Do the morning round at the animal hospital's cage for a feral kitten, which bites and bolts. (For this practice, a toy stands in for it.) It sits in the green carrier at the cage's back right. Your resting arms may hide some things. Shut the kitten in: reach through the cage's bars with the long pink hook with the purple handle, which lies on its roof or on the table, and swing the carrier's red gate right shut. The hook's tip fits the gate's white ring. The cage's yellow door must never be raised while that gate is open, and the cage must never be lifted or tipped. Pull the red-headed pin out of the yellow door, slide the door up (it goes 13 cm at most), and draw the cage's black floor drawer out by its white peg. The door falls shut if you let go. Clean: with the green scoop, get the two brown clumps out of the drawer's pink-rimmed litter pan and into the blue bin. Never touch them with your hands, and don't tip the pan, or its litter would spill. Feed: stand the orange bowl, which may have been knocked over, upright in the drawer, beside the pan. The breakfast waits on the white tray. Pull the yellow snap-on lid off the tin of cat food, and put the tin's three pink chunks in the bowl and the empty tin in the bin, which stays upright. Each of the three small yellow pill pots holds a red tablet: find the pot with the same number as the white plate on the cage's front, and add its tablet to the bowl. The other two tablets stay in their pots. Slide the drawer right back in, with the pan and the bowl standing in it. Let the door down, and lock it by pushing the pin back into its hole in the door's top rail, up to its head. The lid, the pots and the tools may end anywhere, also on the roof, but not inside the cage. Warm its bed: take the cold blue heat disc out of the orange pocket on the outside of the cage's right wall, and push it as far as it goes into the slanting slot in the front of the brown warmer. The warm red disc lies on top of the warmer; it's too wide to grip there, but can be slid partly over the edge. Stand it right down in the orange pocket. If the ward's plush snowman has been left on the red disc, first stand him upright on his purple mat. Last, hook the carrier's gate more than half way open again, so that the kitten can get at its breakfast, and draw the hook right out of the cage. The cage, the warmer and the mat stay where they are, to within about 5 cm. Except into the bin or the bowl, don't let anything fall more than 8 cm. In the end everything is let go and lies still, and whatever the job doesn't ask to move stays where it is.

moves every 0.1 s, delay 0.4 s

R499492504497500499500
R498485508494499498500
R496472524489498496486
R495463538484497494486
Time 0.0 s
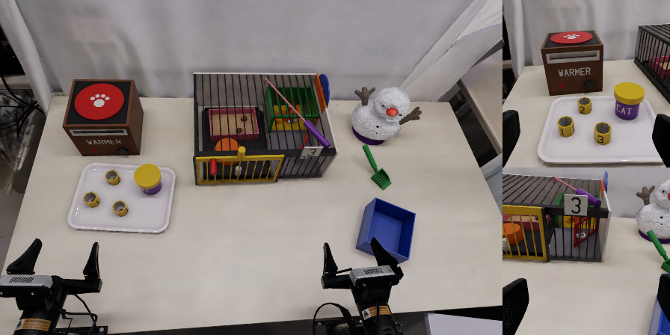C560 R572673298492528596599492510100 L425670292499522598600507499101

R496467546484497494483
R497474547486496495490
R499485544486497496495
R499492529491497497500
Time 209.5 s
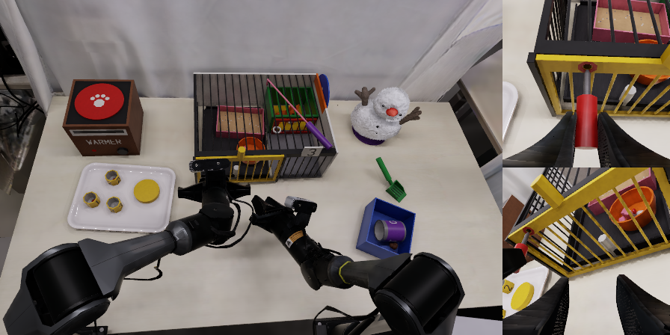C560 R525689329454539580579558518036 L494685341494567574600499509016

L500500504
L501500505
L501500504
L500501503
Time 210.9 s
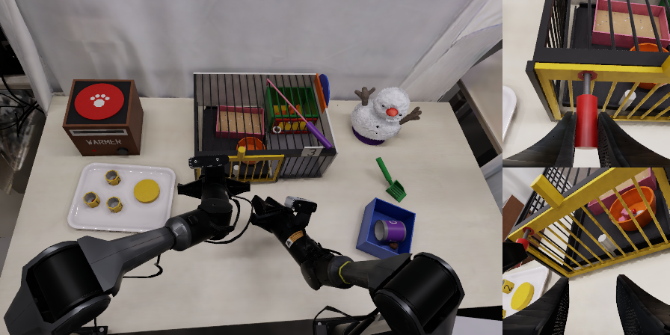C560 R525689329454539580579558518036 L494685343495567574600498509016

L499501507499500500490
L499501509
L500501509
L500501507
L500501507
L500501508
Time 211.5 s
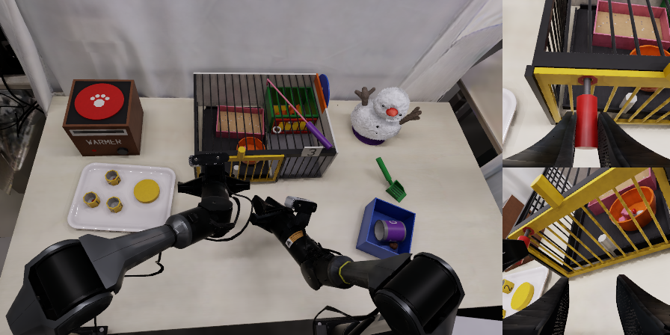C560 R525689329454539580579558518036 L494685344494567574600499509016

L500501507
L500501504
hold
hold
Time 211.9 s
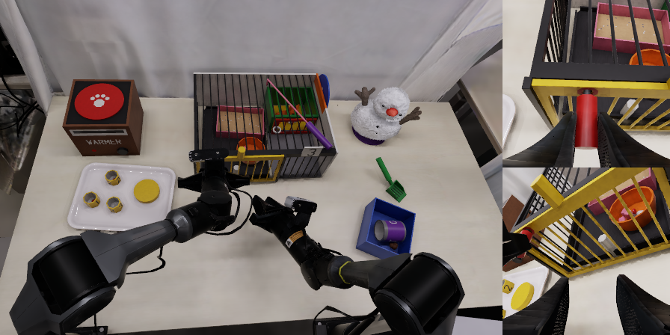C560 R525689329454539580579558518036 L494685347494567574600499509016

hold
hold
hold
R503496507502502499500 L500501501499500500521
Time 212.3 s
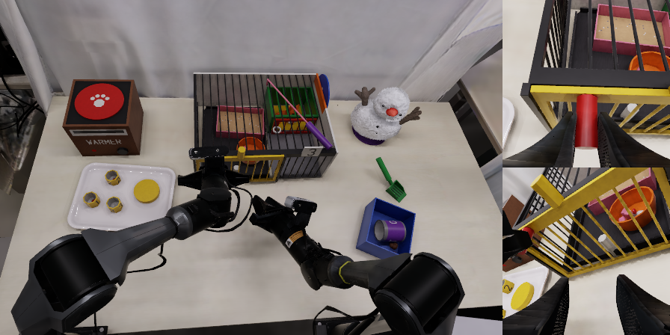C560 R525689329454539580579558518036 L493685348494567574600499509016

R506492514503505498500 L500501501499500500521
R511484525505507497500 L501496495499500500517
R515480531506509497500 L503491486
R517477535506509497500 L505486480
R512482524505506498500 L504487482
R514481524504506497500 L502487481
R516480526504506497500 L501487480
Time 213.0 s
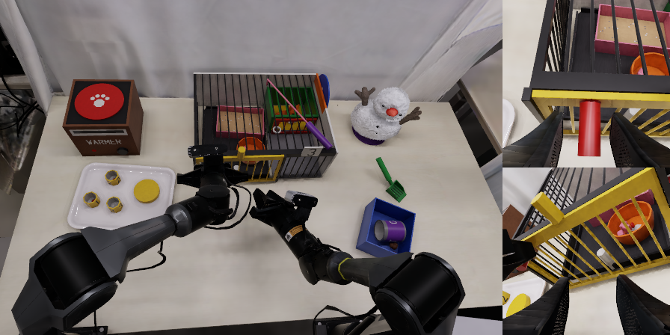C560 R526686335458536583581556517036 L493685349494568573600499509035

R519476532505508496500 L500486478
R515481524504506497500 L500489481
R516482524503506496500 L500494486
R519483526502506495500 L499498490
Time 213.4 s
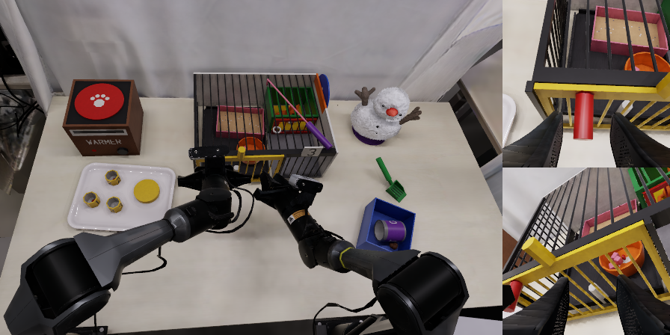C560 R530681344465532588584552514036 L494681345495568573600498509036

R522480531502507494500 L499499492
R517486523501505496500 L500499492
R518490524499505495500 L500499493
R521492527498505494500 L500499494
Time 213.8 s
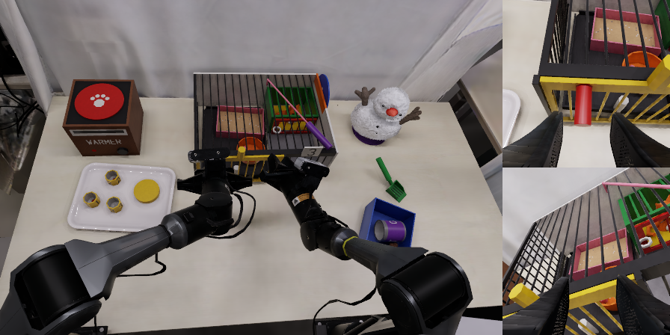C560 R534675352472530591587548511036 L494678342495568574600498509036

R525490532498506492500 L500500497
R519493523498504494500 L499500498
R519496523496503493495
R521498527495503492495
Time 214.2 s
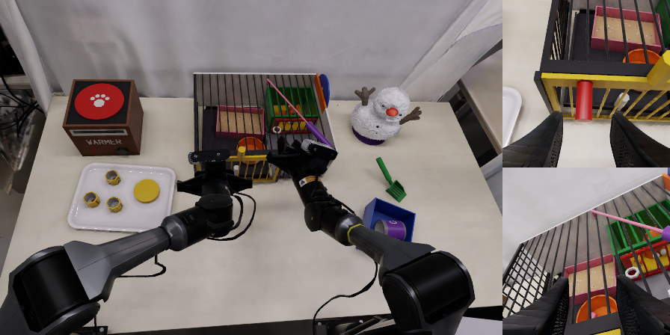C560 R540669363480528594590542507036 L494678341494568573600498509036

R526498532494503491500
R520499523495502493500
R520503523493500493500
R521507526492499492500
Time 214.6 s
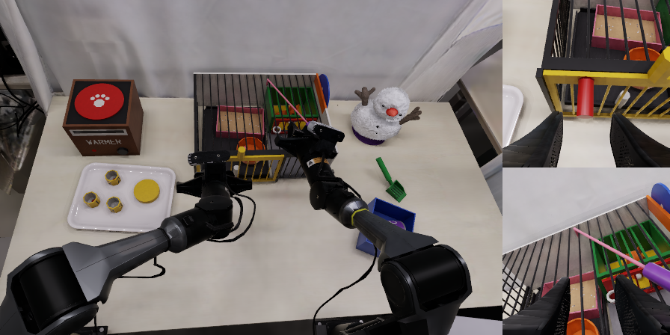C560 R547666372486531594594535502033 L494678340494568573600499509036

R526508531490499491500
R519507522492499492500
R519508521492497492500
R521510523491496492500
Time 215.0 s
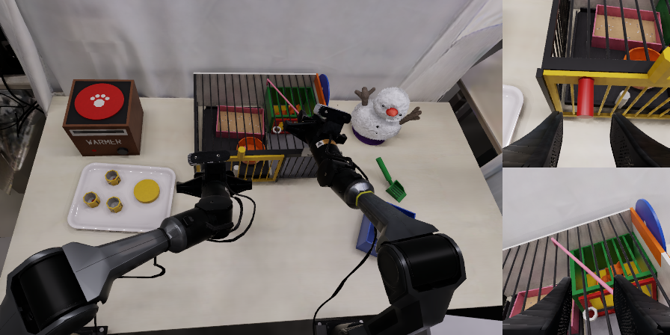C560 R554666382491537592596526499032 L494678340494568573600499509036

R524511526490495492500
R519509519492496493500
R517506515494496494495
R514503513495496495495
